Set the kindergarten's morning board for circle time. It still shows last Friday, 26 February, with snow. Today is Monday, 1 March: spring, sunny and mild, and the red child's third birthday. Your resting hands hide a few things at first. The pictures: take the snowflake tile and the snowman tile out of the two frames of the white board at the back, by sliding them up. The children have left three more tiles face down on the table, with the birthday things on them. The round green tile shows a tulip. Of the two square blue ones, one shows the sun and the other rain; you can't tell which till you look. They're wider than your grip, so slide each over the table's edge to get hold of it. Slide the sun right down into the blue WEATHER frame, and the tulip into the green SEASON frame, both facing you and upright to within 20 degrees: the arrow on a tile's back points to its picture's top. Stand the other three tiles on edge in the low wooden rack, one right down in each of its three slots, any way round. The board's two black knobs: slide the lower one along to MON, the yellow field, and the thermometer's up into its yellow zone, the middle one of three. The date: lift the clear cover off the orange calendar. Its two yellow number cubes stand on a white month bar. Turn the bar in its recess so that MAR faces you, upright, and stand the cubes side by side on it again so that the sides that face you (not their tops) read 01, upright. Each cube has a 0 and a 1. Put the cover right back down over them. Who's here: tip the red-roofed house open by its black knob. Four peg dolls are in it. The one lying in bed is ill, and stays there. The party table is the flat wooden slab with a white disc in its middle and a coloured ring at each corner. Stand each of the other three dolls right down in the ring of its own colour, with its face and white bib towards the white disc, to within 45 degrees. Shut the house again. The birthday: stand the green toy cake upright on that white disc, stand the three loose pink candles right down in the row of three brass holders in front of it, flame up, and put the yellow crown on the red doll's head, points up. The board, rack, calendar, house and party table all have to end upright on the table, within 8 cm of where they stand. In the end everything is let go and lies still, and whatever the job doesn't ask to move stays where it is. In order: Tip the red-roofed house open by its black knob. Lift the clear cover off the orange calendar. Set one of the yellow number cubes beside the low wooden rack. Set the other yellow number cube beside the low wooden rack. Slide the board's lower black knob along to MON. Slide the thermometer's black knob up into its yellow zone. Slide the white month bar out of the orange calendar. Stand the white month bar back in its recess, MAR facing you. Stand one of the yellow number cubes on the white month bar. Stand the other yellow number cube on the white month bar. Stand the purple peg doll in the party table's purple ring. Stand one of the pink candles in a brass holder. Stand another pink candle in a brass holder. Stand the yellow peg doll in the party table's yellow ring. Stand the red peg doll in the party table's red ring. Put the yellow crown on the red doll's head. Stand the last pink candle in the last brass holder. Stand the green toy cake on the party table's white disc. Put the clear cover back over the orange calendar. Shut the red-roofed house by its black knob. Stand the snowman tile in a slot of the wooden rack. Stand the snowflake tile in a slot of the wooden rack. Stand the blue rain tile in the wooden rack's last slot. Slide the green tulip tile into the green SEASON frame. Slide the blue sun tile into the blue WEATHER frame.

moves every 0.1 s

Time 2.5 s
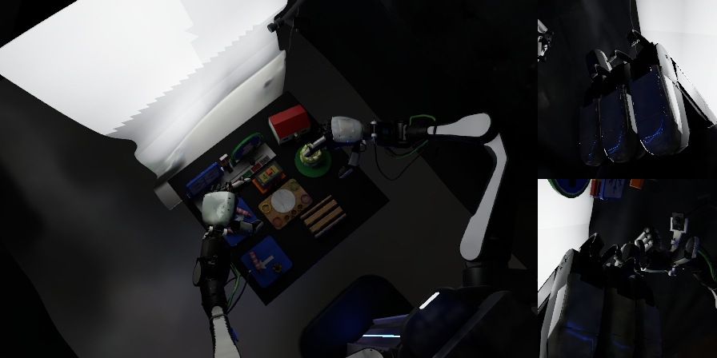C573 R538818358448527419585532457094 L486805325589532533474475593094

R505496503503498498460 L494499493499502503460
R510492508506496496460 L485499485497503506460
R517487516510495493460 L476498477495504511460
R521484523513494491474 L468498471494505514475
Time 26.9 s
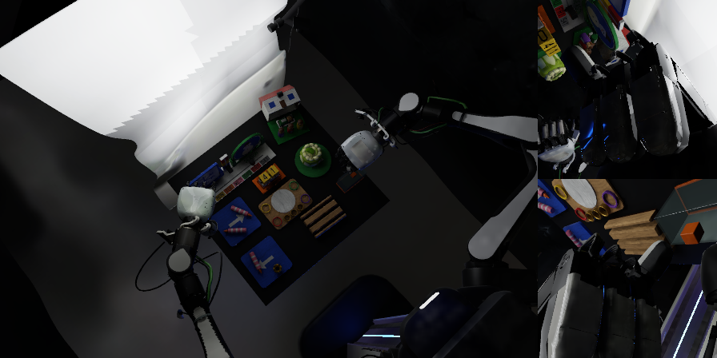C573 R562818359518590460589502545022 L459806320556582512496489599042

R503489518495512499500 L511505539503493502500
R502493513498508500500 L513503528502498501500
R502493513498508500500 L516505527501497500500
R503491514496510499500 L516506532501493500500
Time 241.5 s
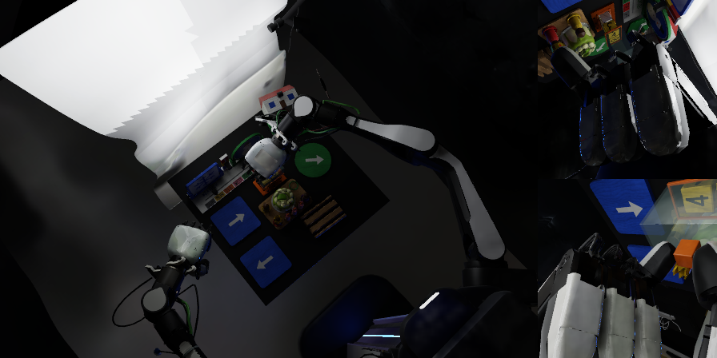C573 R499816352526591466579501562013 L457806290562578491515499599018

R501510500
R500509499
R500508499
R500508500
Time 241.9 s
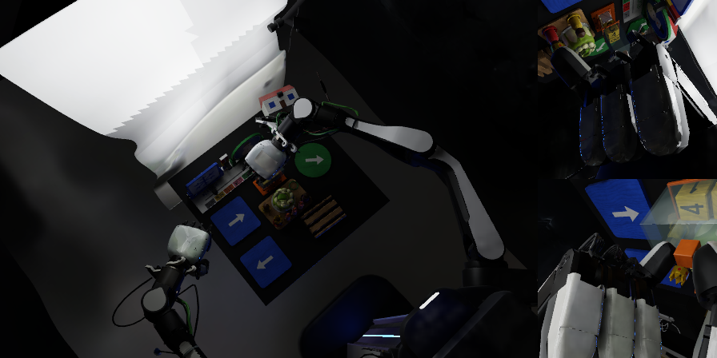C573 R499819352526591466579501562013 L457806290562578491515499599018

R501508500
R501509500
R500509500
R500508500
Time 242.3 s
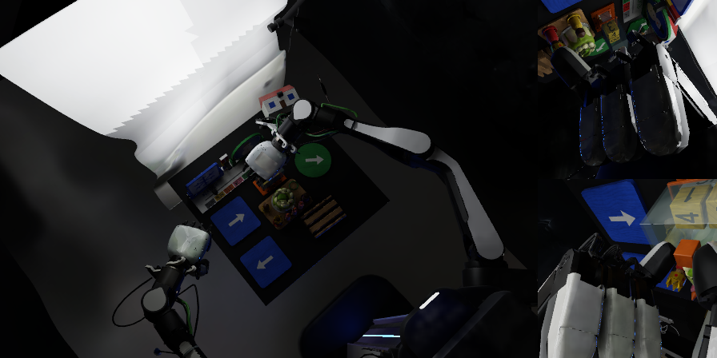C573 R499822353526591466579501562013 L457806290562578491515499599018

R500508499
R500509499
R500508500
R501507500
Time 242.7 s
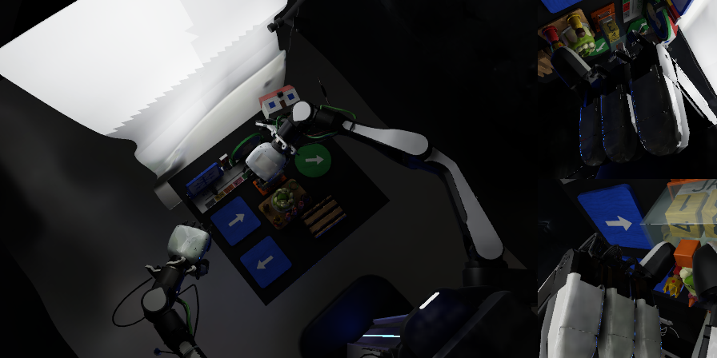C573 R499824353526591466579501562013 L457806290562578491515499599018

R501506500
R501505499
R500503500
hold
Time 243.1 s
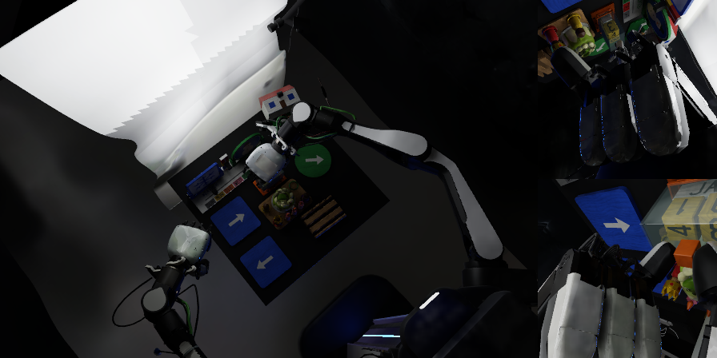C573 R499826353526591466579501562013 L457806290562578491515499599018

hold
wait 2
R501502499
R501504500
R501505500
